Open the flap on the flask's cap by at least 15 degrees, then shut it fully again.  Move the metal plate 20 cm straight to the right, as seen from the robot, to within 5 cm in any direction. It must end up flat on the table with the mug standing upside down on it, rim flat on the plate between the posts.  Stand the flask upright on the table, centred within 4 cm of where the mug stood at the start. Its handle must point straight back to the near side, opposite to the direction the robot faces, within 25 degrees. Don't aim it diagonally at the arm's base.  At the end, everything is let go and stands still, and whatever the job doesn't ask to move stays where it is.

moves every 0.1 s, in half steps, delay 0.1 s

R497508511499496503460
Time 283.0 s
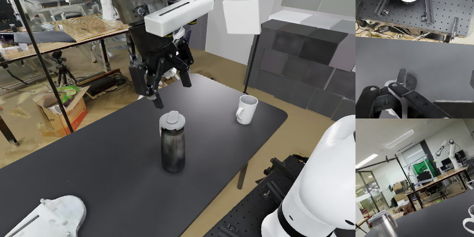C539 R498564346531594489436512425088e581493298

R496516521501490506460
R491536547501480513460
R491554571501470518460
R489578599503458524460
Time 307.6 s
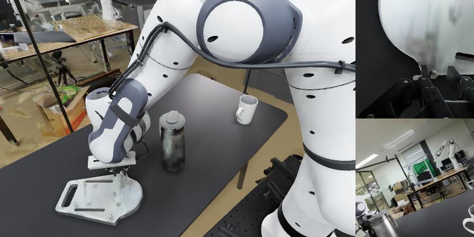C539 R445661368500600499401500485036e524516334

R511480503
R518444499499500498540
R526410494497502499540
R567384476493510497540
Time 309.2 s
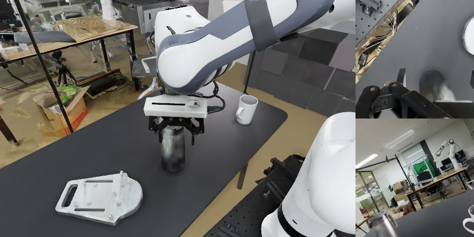C539 R501607355503599488401504512088e590494301

R681488604510522482500
R671504615505530488500
R664512619500534493500
R657520623494544501500
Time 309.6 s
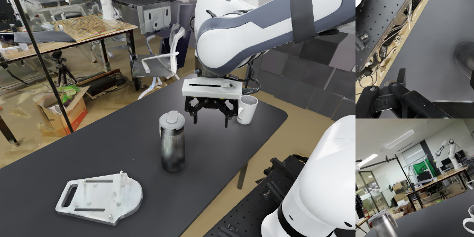C539 R526604371507599492404509528088e598497292

R653524628491552508500
R646530639488560514500
R642534653486566520500
R636540659484572524500
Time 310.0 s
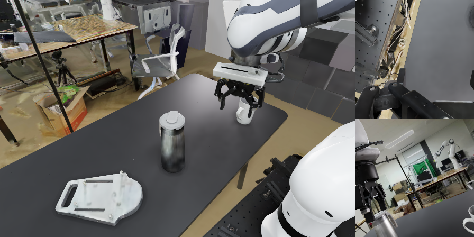C539 R548606388496599487417504555088e595496294

R631544662482576525500
R632546663482578525500
R633548665482578525500
R636550661483576526500
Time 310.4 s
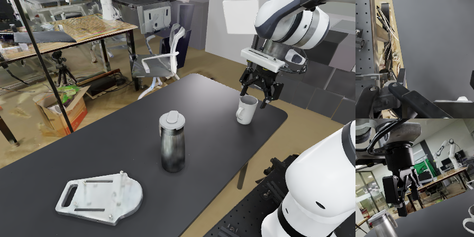C539 R566609408472595485447498585088e589494310

R640550657481574527500
R636560647484568535500
R632568643485562541500
R620580631491550547500
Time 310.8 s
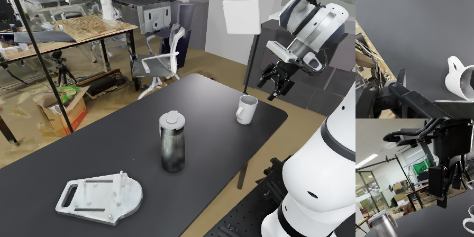C539 R584613429449586497488497599088e581496334

R611590620495542550500
R590592600498530548500
R572588583501522544500
R548570562502512534500
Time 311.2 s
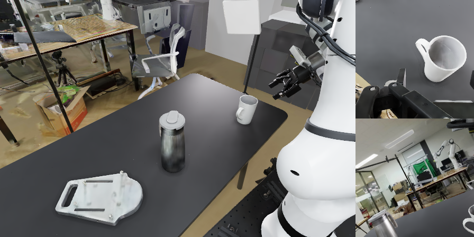C539 R598622445429570511515499599088e583509359

R534550545504506526500
R519530528502500515500
R511514519502498508500
R508506509
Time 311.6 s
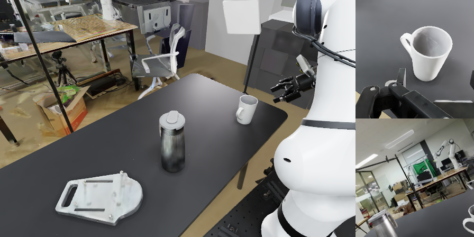C539 R603629451422560516521501598088e588519370

R508504505
R508506502
R509510499
R508510498
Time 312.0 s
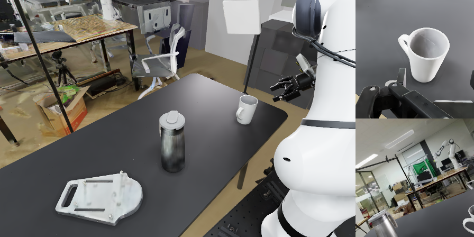C539 R603629452421559516520500598088e589519370

R506510499
R504508500
hold
hold
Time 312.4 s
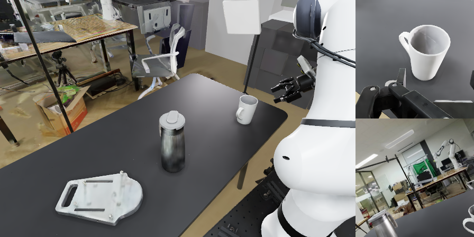C539 R604630452421559516520500598088e590521371

hold
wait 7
R495508499500500504500
R488518500501500509500
R479542501503500517500
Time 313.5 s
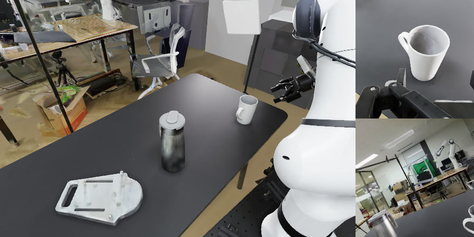C539 R603630452420558516519500598088e590522372

R473564502505500525500
R463592504506500534500
R457612507508498542500
R444616512507498540500
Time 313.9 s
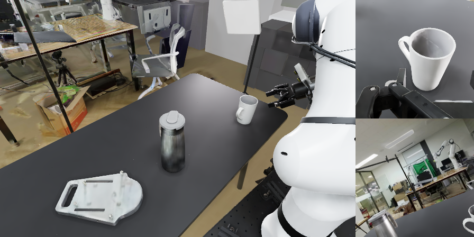C539 R598638452413546518520500598088e593528376

R436612517507498535500
R433586521504498523500
R433560524502496515500
R441534521501496506500
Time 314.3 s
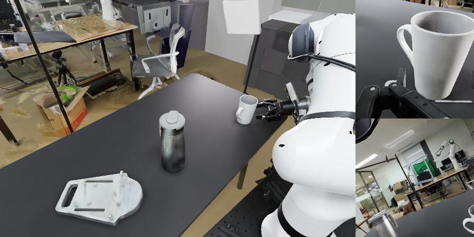C539 R588653453407530519520500598088e599542383

R450520521502496503500
R463518515
R469520511
R480522505
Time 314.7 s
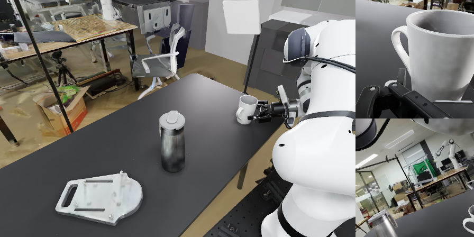C539 R580655456405525518519500598088e598546384

R490522503
R497520502
R499520503
R499520503
